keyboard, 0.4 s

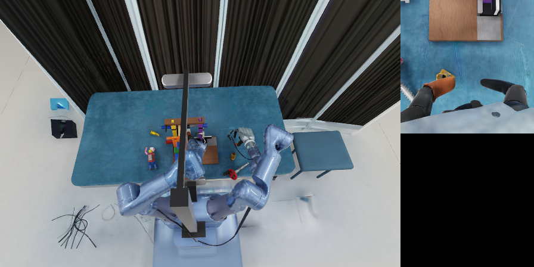R 202 1130 563, -47 88 1, -4 -3 100, 34, tips 2 100 114, -8 129 135, -13 79 74, -29 85 66, -47 88 59. L -79 1115 594, -49 -1 87, 0 100 1, 49, tips -1 96 121, 14 140 136, 23 76 91, 36 82 75, 55 87 71. Camera 1265, -1 88 48, 100 1 0

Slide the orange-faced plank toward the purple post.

R> z5 L> x49 thumb -1 3 -4 index 0 -8 -1
